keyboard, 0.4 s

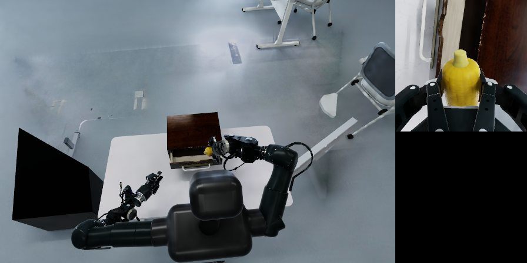R 44 1099 597, -32 88 36, -21 -44 87, 49. L -244 1191 493, 50 26 82, -6 -94 34, 35. Camera 1378, -2 83 55, 100 3 0

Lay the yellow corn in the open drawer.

R> a46 f4 s1 k2 e3 j2 x44
